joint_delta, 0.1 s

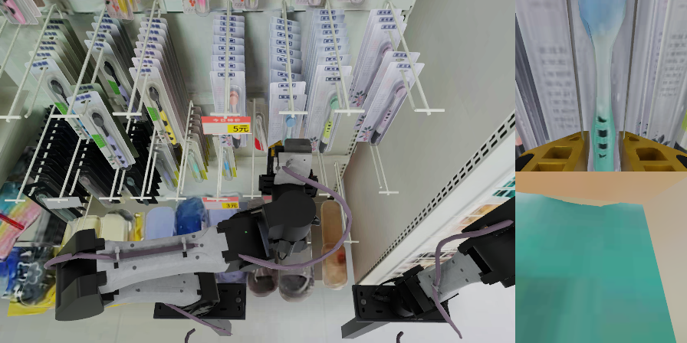R joints -65 91 94 -60 -47 -47, 270 -508 789, 83 -1 -56, -3 -100 -2, 94. L joints -75 55 39 14 -74 -1, 218 41 811, 100 -1 0, -1 -100 -2, 17. Camera -151 80 1371, 49 2 -87, 1 -100 -2

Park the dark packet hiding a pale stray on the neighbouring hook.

R500500500500500500501 L487476497481527503483
